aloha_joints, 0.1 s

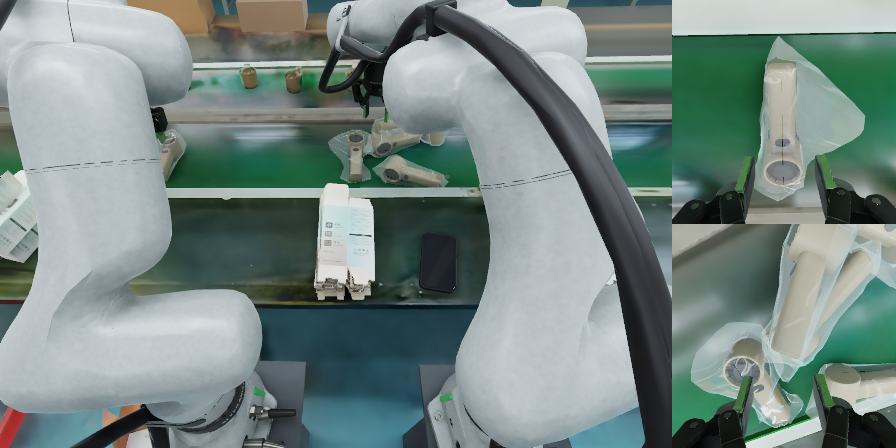R joints 20 49 -11 -70 9 115 33, 718 -67 105, -6 -2 -100, -37 -93 4, 52. L joints 9 43 23 -88 -23 131 -139, 645 558 91, 8 0 -100, -2 100 0, 51. Camera -110 5 717, 59 4 -80, 3 -100 -3
[0.149, 0.747, 0.405, -1.544, -0.406, 2.280, -2.418, 0.60, 0.356, 0.855, -0.193, -1.223, 0.150, 1.999, 0.575, 0.61]

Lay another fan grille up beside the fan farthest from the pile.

[0.149, 0.746, 0.405, -1.545, -0.406, 2.280, -2.417, 0.59, 0.363, 0.863, -0.241, -1.190, 0.161, 2.012, 0.747, 0.60]
